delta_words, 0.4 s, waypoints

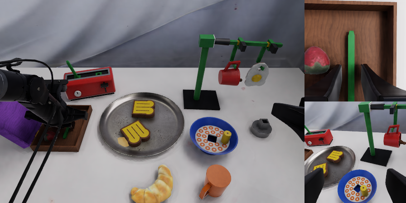R 246 254 253, -48 33 82, 88 24 42, 75. L -264 470 407, 1 93 36, 100 0 -3, 23. Camera 497, -1 68 73, 100 1 0

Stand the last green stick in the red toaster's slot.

R right 0 tipaway 0 open 1 L right 1 down 6 near 4 tipnear 1 close 1
